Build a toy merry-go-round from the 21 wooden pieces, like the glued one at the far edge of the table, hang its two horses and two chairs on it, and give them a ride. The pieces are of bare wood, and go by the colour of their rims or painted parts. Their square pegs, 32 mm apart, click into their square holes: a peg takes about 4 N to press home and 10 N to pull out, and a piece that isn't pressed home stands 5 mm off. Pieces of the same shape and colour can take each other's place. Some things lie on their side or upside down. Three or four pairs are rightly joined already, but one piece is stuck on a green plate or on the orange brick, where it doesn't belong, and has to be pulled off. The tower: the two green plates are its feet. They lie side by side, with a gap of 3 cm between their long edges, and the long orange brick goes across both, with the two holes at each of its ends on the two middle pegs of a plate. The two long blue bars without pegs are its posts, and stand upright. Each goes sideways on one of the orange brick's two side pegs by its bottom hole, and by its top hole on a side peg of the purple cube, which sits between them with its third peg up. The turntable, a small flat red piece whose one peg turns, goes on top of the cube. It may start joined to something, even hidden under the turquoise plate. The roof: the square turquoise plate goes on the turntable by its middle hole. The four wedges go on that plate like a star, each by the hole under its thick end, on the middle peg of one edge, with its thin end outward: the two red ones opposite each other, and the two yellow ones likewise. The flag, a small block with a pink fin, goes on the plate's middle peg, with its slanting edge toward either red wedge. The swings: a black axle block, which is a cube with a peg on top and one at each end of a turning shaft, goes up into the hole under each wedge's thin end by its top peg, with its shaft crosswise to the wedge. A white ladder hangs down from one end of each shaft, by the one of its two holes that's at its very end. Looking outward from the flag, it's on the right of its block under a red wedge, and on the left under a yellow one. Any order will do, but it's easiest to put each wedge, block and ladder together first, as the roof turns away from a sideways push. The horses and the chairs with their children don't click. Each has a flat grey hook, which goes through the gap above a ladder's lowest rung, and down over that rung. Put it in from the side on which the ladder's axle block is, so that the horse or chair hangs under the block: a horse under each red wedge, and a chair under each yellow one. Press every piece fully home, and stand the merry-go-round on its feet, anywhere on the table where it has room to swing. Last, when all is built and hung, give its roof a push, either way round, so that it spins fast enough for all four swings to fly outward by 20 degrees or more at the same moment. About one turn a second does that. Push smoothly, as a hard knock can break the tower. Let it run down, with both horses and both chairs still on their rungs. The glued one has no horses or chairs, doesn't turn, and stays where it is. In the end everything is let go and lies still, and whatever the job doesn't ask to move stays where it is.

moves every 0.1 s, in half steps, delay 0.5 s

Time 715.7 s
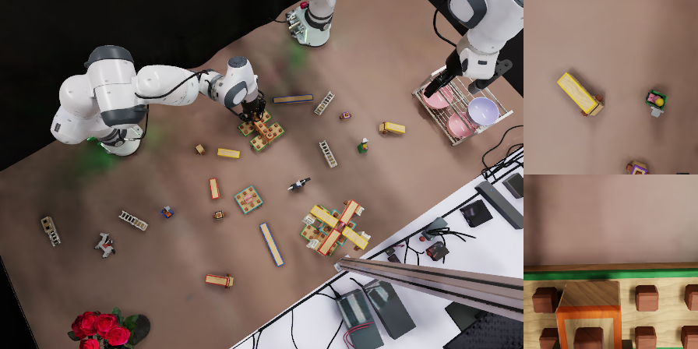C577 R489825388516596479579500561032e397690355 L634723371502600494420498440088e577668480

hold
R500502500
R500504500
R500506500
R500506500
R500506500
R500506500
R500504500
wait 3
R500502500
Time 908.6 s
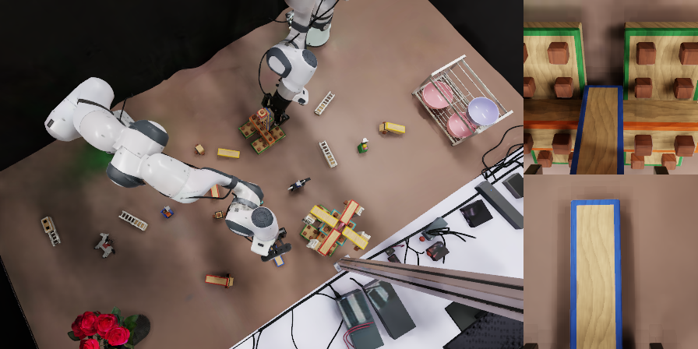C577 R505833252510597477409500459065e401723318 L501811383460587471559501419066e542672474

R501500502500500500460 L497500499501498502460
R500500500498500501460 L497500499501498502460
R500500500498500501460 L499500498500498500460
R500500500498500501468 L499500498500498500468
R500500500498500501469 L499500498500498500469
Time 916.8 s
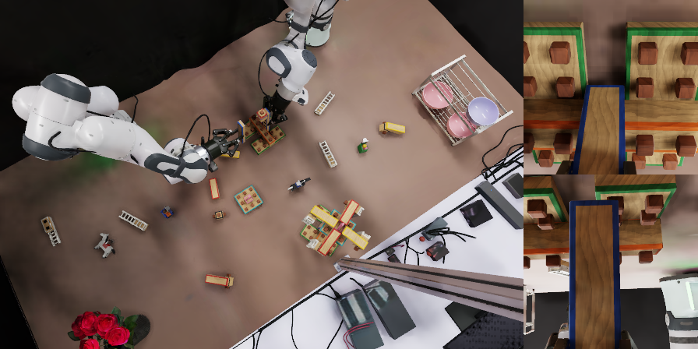C577 R473802366574530560438497578031e368678328 L500811382460587471559501420031e542672474

R518494491502504495490
R509498491
R502502495
hold
R497500504
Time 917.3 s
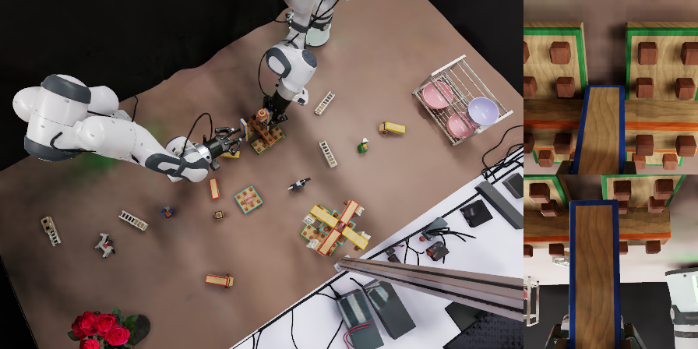C577 R475801367576528559439498579031e368679328 L500811382460587471559501420031e542672474

R497498504
R497498504
hold
hold
hold
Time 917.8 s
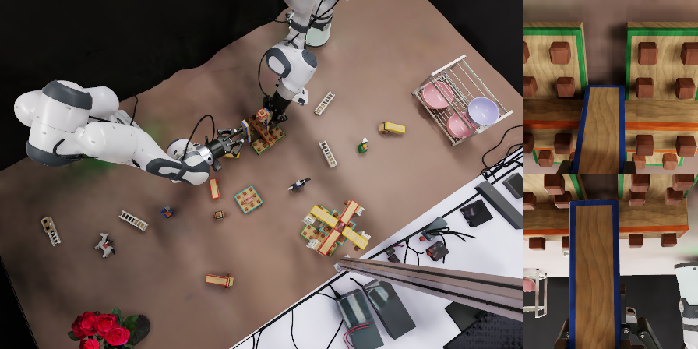C577 R478800365578525557441499581031e369681325 L500811382460587471559501420031e542672474

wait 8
R502508504
R505516506
R512526510
R517534512497498499490
R523536511
R530538510
R535534512
R538534513
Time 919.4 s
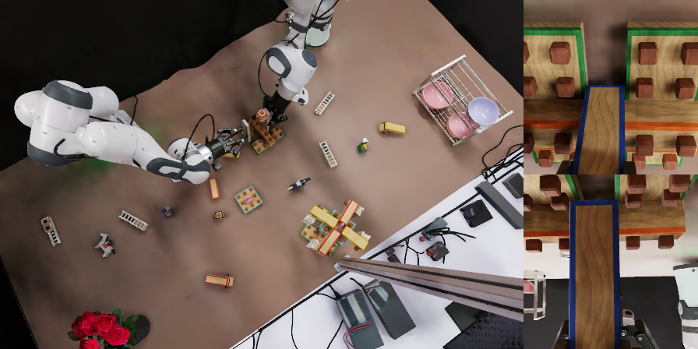C577 R478801366578526557441499581031e369681325 L500811382460587471559501420031e542672474

R538530513
R537528511
R531524509
R530522507
R528522506
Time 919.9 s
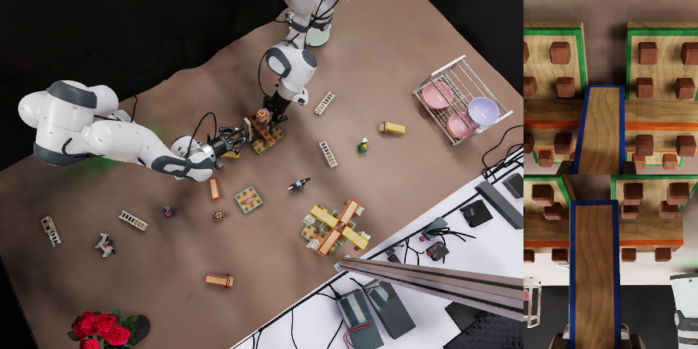C577 R479803368577528558440501580031e372682325 L500811382460587471559501420031e542672474

R526522507
R525522505
R522522504
R521522503
R519522502
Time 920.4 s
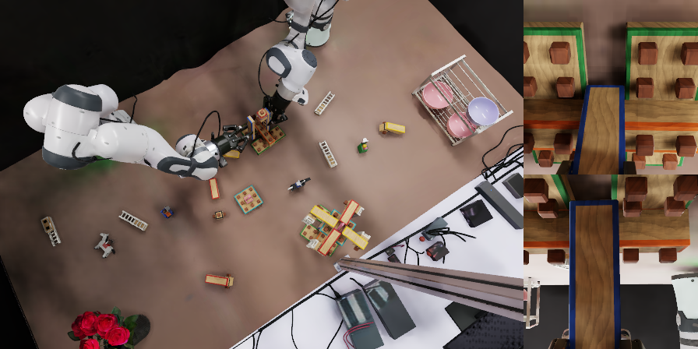C577 R483804371577528558440500580031e375684324 L500811382460587471559501420031e542672474

R518522500
R515522499
R515522499
R515522499
R513520500
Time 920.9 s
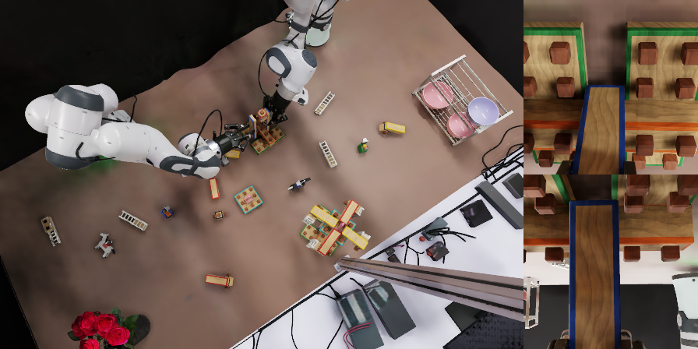C577 R485804372577528558440500580031e376685324 L500811382460587471559501420031e542672474

R508518503
R503514505
R500508504
hold
R498496501
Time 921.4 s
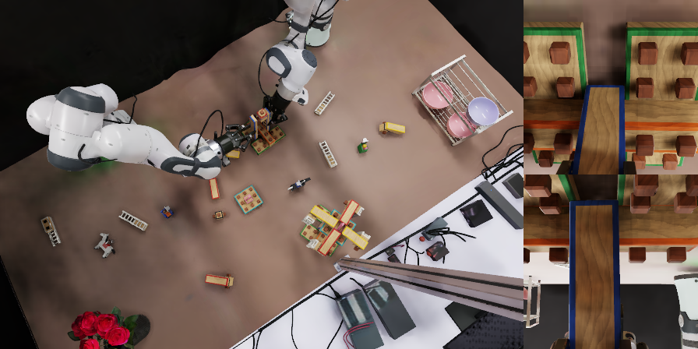C577 R486805371577528558440501580031e376686323 L500811382460587471559501420031e542672474

R497494499
R496494500
R496494500
R496494500
R496494500
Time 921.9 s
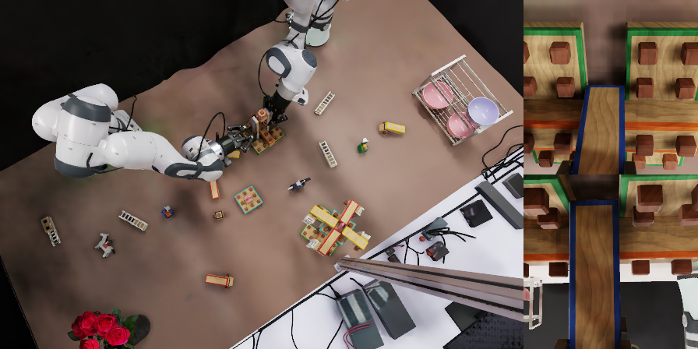C577 R487808372578526558440500580031e378690320 L500811382460587471559501420031e542672474

R496494500
R496494500
R496494500
R496494500
R496494500
R496494500
R496496497
R496498500
R495500503
R495502503
R497502504
hold
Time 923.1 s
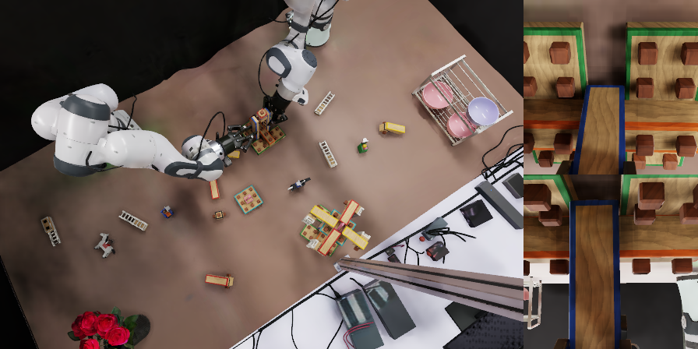C577 R487807372577527558440501580031e378690320 L500811382460587471560501420031e542672474

hold
hold
hold
hold
R503500501503500501490
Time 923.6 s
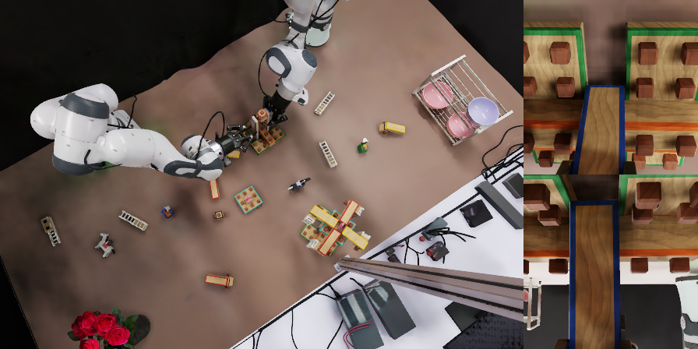C577 R487807372577527558440501580031e378689321 L501811382460587471560501420031e542672474

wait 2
R504500503
R506500504
R506500504
R506500504
R505502502
R507502501
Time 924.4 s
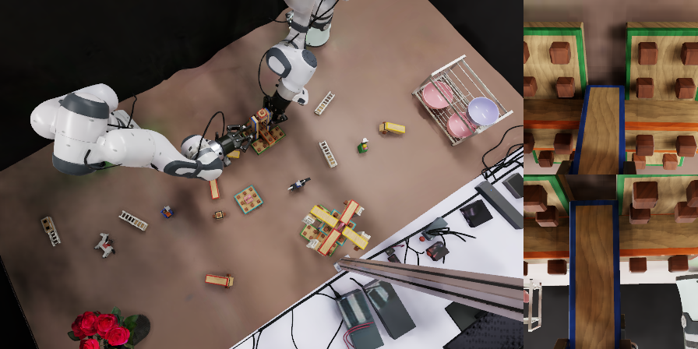C577 R487807372577527558440499580031e378689321 L500811382460587471560501420031e542672474

R506502499
R506502499
R506502499
R505502502
R505504502
R504504503
R504504503
R504504503
R504504503
R503504501
R503504501
R503506501
R501508502
R501506502
R501504502
R502504504
R504504503
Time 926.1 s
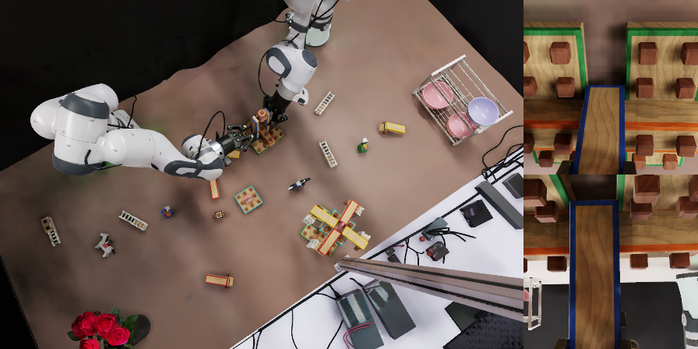C577 R488807372577527558440499580031e378689321 L501811382460587471560501420031e542672474

R504504504
R505504506
R507504505
R508504507
R508504507
R508504507
R508504507
R508504507
R508504507
R508504507
R508504507
R508504507
R502504504
R498504501
R492504497
R487504491
R480504487
R477504485
R476504483
R478500487
R478498491497500499490
R482498496
R484498499
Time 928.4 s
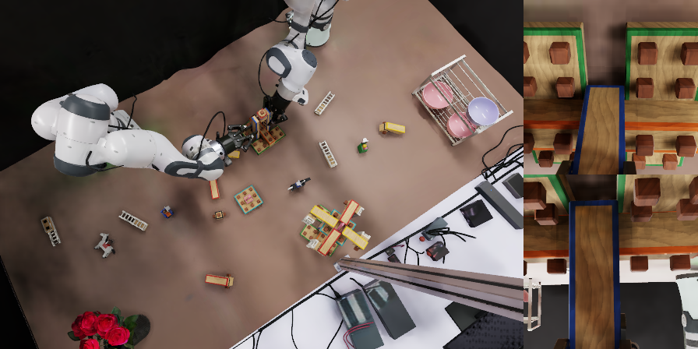C577 R488807372577527558440499580031e378690320 L501811382460587471560501420031e542672474

R487498500
R490498503
R490498503
R492498502
R492500502
R491500500
R493502499
R493502499
R493502499
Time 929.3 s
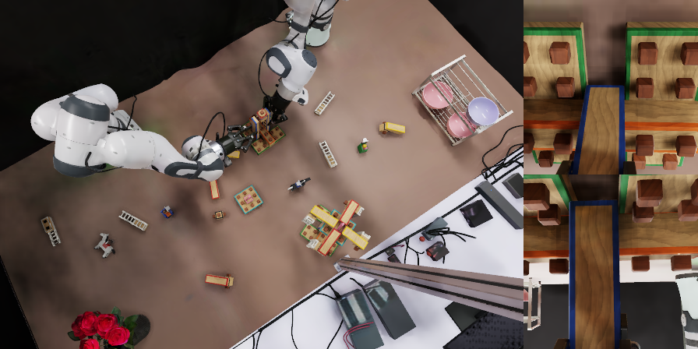C577 R487807372577526558440499580031e378690320 L501811382460587471560501420031e542672474

R493500499
R493500499
R493500499
R495498498
R496498497
R496498497
R496498497
R496498497
R496496497
R496496497
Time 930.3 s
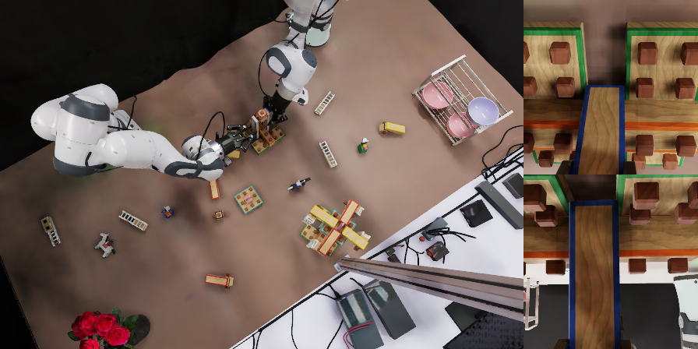C577 R487807372577527558440500580031e378690320 L500811382460587471560501420031e542672474

R496496497
R496496497
R496496497
R499496498
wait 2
R504498498
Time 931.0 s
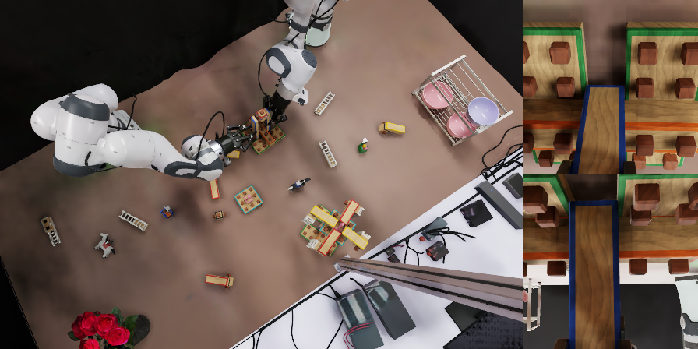C577 R487807372577527558440500580031e378689320 L500811382460587471559501420031e542672474

R504498498
R504498498
R504498498
R504498500
hold
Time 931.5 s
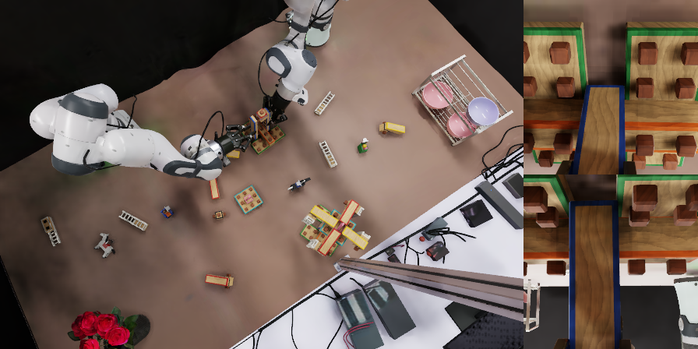C577 R486807372577528558440501580031e377689321 L500811382460587471559501420031e542672474

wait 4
R504500500503500501490
R504500500
R505500502
R505502502
R504502504
R504502504
R505504506
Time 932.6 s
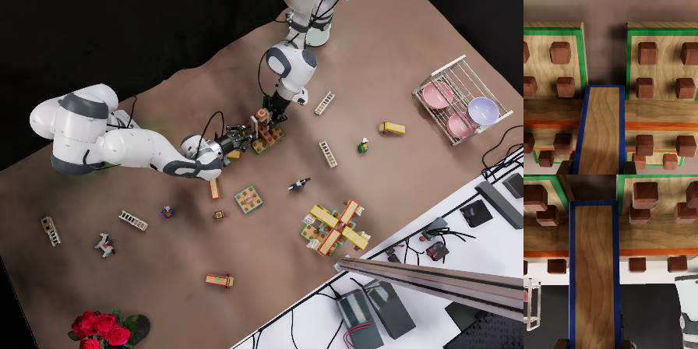C577 R486807372577527558440500580031e377689321 L500811382460587471559501420031e542672474

R504504507
R504504507
R504504507
R504504507
R504504507
R504504507
R503506505
R501506502
R501506502
R500506500
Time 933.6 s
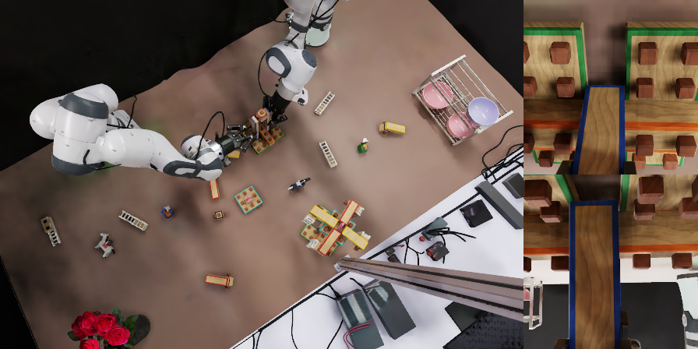C577 R487806372577527558440500580031e377689321 L500811382460587471559501420031e542672474

R500506500
R502504499
hold
hold
hold
hold
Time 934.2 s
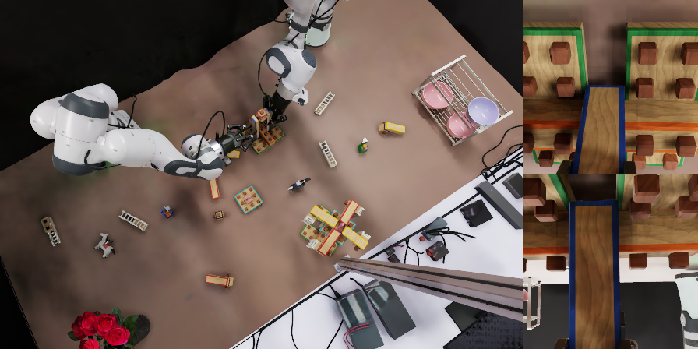C577 R487807373577527558440499580031e378689321 L500811382460587471559501420031e542672474

hold
R498500501496498497490
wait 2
R499500503
hold
R502500504
R503500505
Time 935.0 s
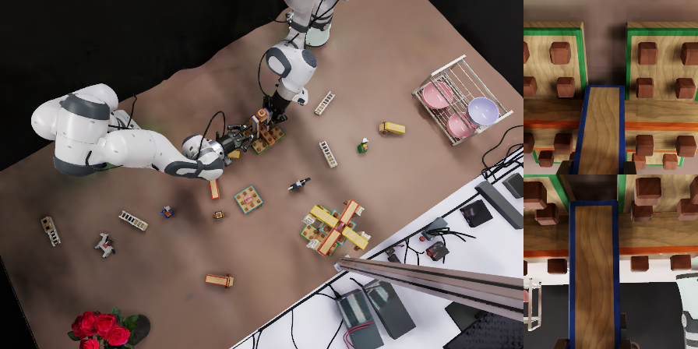C577 R488807372577527558440499580031e378689320 L500811382460587471559501420031e542672474

R504500504
R505500506
R505500506
R505500506
R505500506
R505500506
R505500506
R505500506
R502500504
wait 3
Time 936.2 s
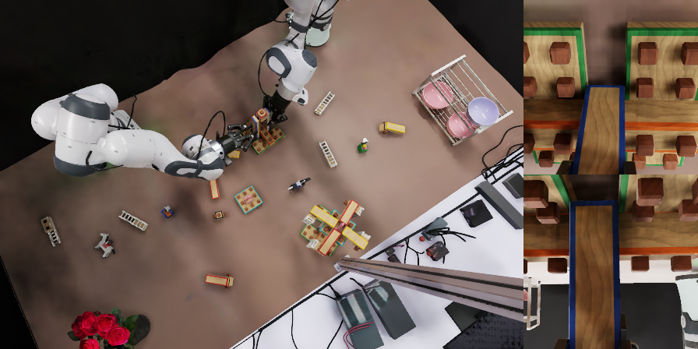C577 R488807373577527558440500580031e378690320 L500811383460587471559501419031e542672474

R499500503
R503500505
R508500507 L497500499
R513502512 L496500497
R519502515 L490500494
R523502520 L486500489
R530500523 L479500486
R534502528 L475500481
R537502529 L470500479
R538502530 L465500475
R536502531 L462500474
R536502531 L462500474
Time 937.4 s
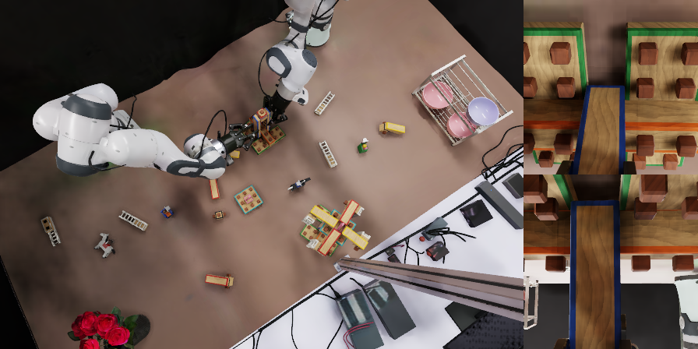C577 R489807374577527558439501579031e379690321 L501811383460587471559501419031e542672474

R536502531 L462500474
R536502531 L462500474
R536502531 L462500474
R536502531 L462500474
R526502525 L470500481
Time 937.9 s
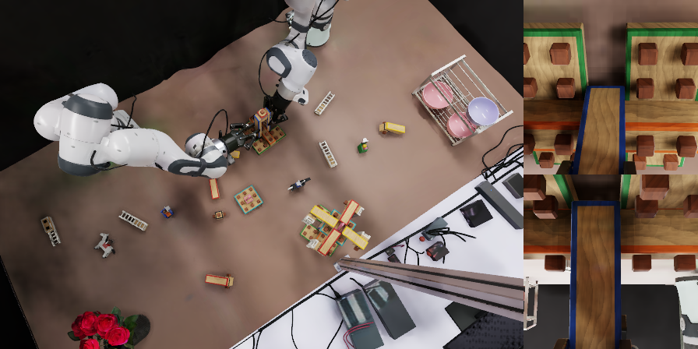C577 R490807374577527558439501579031e380690321 L501811383460587471559501420031e542672474

R518502518 L477500485
R512502514 L481500489
R507502510 L485500492
R503502505 L489500496
R500502504 L492500497
R496500502 L495500498
R490500498 L496500502
R487500496 L499500503
R487500496
R487500496
R487500496
R487500496
R487500496
R487500496
R487500496
R488500495
R490500494
R490500494
R490500494
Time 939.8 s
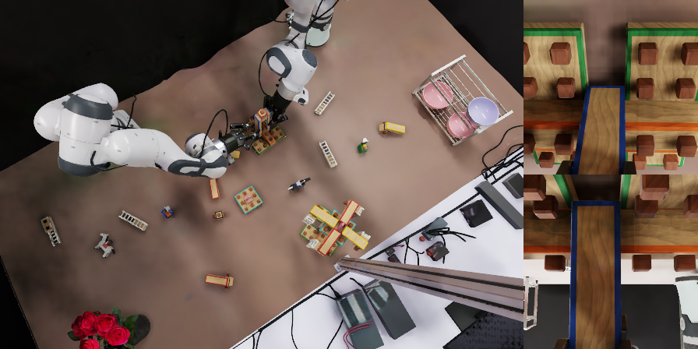C577 R490807374577527558439501579031e380690321 L501811383460587471559501420031e542672474

R495500498 L500500500
R500500500502502504490
R504500504 L493500495
R512500510 L488500490
R525500519 L478500482
R539502530 L467500474
R544502534 L461500470
R549502536 L457500468
R549502536503502505490 L457500468
R549502536503502505490 L457500468
R549502536501504506490 L457500468
R549502536501504506490 L457500468
R537502529 L467500474
R526502521502502504490 L474500479
R519502515 L479500484
R514502511 L485500487
R508502507503500501490 L488500490
R504500504 L493500495
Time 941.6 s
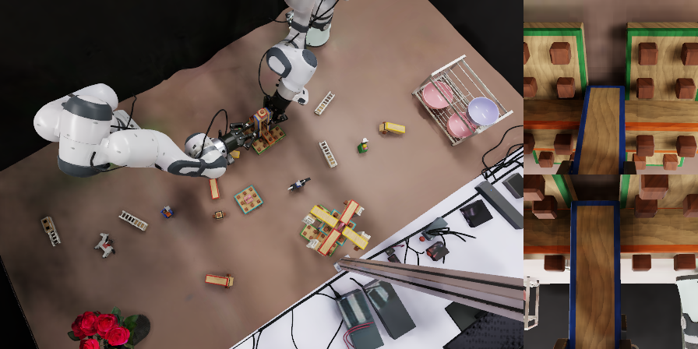C577 R490807374577527558440501580031e379691320 L501811383460587471559501419032e542672475

R502500504 L493500495
R497500499 L496500497
R494500496 L500500500
R490500494 L501500502
R490500494
R490500494
R490500494
R490500494
R490500494
R490500494
R490500494
R490500494
R494500496
R500500500500500500490 L500500500
R500500500500500500517 L500500500500500500517
R500500500500500500517 L500500500500500500517
R500500500500500500517 L500500500500500500517
R500500500500500500513 L498500501500500500510
R504498498 L491496500
R504496496 L488496499
R504496496 L490496498
R504496496 L492496497
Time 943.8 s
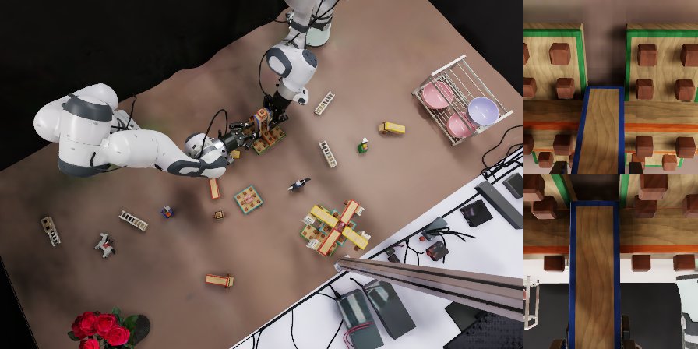C577 R490807375577527558440501580042e379691320 L501812383460587471560501420044e543672474

R505496497 L496496496
R505496497 L496496496
R504496498 L497496495
R504498498 L498498496
hold
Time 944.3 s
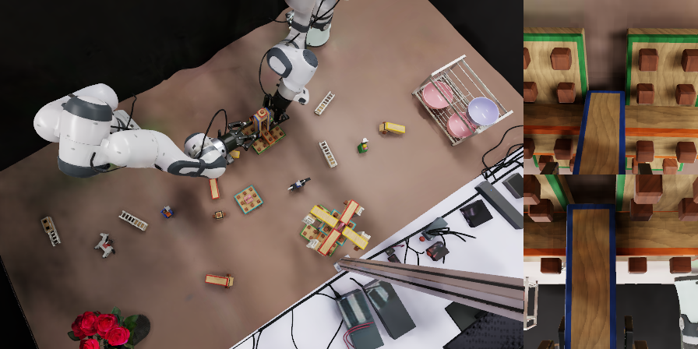C577 R489807375577527558440501580048e379691320 L501812383460587472560501420048e543672474

R490494489 L507486505
R477490480 L514470511
R458486470 L522456518
R439480463 L530448525
R429478453496498506500 L532452529504502503500
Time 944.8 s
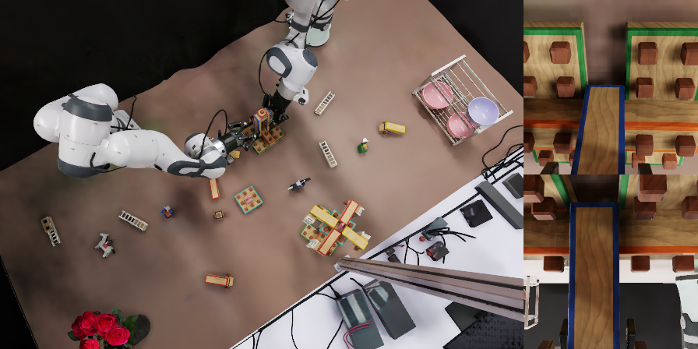C577 R490807374577527558440501580048e379691320 L501811383459587471559501420048e543671475

R425476444495498512500 L530458528503504505500
R433478433490498516500 L524468526504510509500
R440478425487498520500 L521476521504512512500
R448484419486498521500 L523478515504516512500
R453490414485498523500 L525480510502518513500
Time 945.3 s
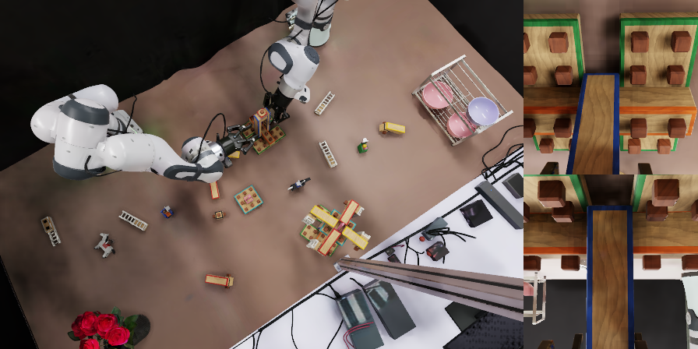C577 R487807369578525557441501581048e376690318 L502806382459586470559500419048e546669478

R457498410483498524491 L526478507503520514500
R462504407483500524491 L525478505501522515500
R470504403484502521491 L525474501501522515500
R475504401484502521500 L525472496499522516500
R480504398486502521500 L523470493500524518500
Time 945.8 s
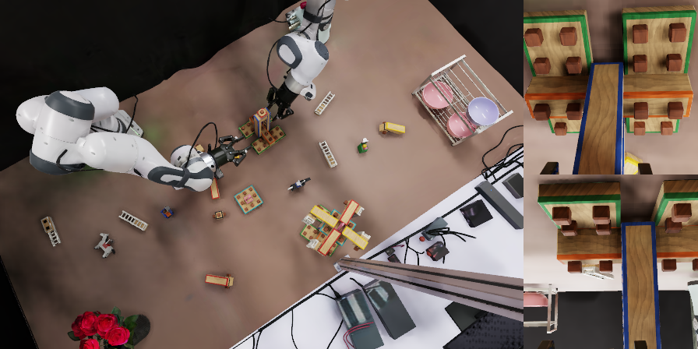C577 R480804355577532555442500581048e368684320 L504799384453584472554503416048e551667484

R482502397486502521500 L524470490500526518500
R484502396486504521500 L527470487501528520500
R484500396486504521500 L530470483499528521500
R485500398486504521500 L532472479499530521500
R485500398486504521500 L533478477501532520500
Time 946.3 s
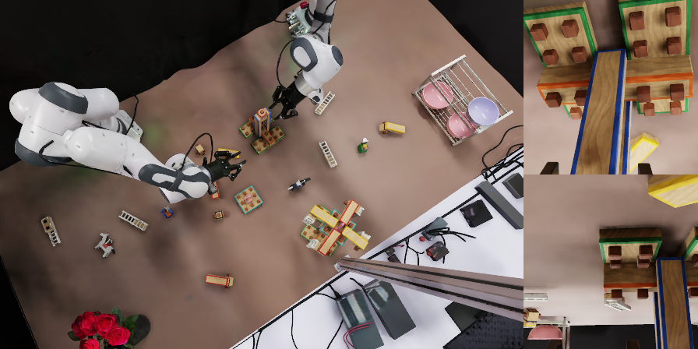C577 R475806338573544552442500581039e365680324 L507795384441578478543507410048e555666485

R487500397484504521500 L534484474501534520500
R488500399484504521500 L536490469502536521500
R490500400486502521500 L537492466502538521500
R492502403485502519500 L540492464503540523500
R496502417487502518500 L544490462503542523500
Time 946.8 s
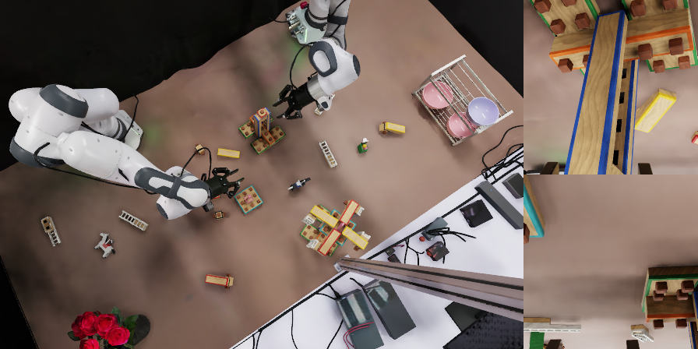C577 R473807320569555548443499582039e363680323 L510785382427567486526509404048e558666483

R498504429489502514500 L546490462504544525500
R501504448491502513500 L547490461504546525500
R503506461494502510500 L546492462504546525500
R505508475495502507500 L537506470504536516500
R505508484496502506500 L534512474504534513500
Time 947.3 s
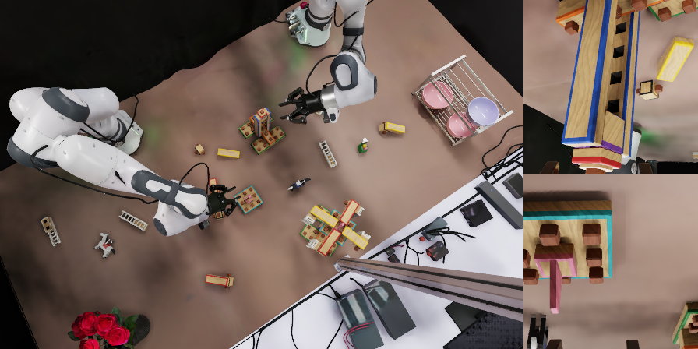C577 R470808301563565543445499583039e363680322 L514776377415552501504508400048e559670473

R505508488496502506500 L529512481505532511500
R506508490 L527506487505530511500
R506508490 L529510490505524506500
R506508490 L528514493505522506500
R507506492 L528516497506520504500
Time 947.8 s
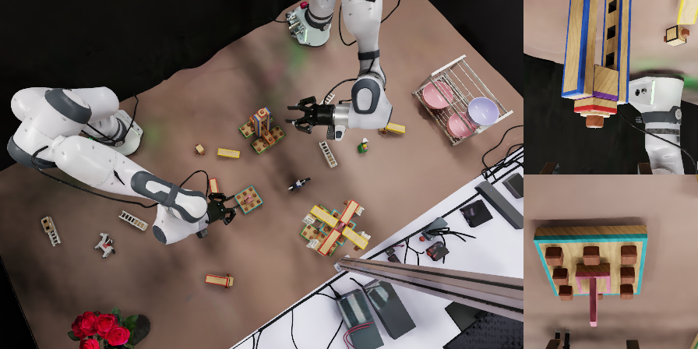C577 R469808294560569540445500584039e364680322 L519768371409536520480503402048e561680456

R506504495 L528514497506520504500
R503504496 L526518498506518504500
L526518498506518504500
L526520498506518504500
L523522502507514501500
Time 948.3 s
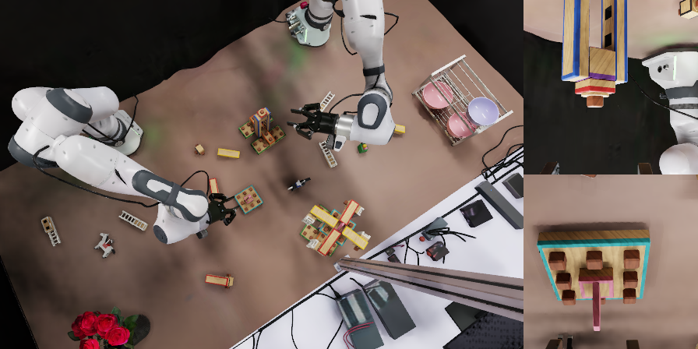C577 R469808293559571539446499584039e364681322 L521764367409528531468499405048e563688447

L521526503506512499500
L519528506507508496500
L517526507506508495500
L518526509506506495500
L518524509506506495500
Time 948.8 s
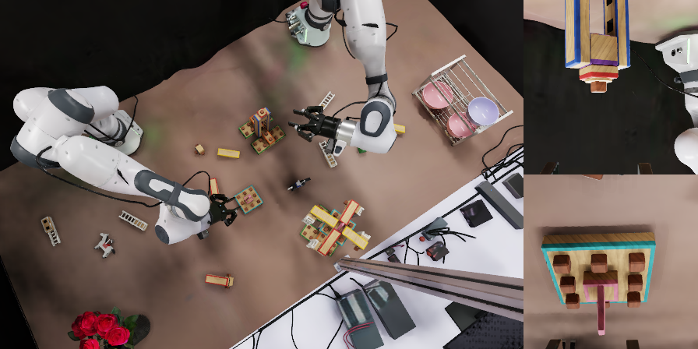C577 R470809292559571538446499584039e365681322 L522762366410523537461496408048e565694442

L515522508507504496500
L511516504505504497500
L505510502
hold
L497498499
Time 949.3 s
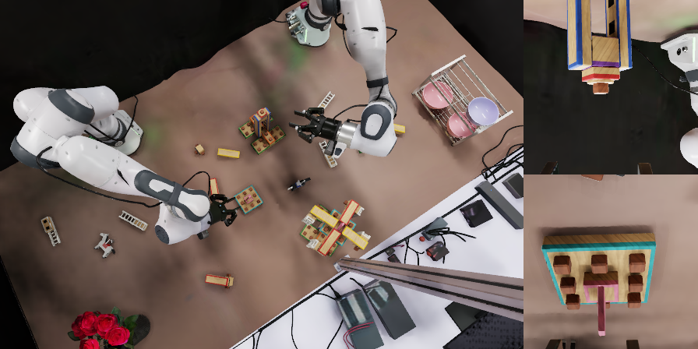C577 R470809292559571538446499584039e365681322 L523763365411523539459496409048e565696441

L497494499
L498494501
L498496501
L499498503
L499498503
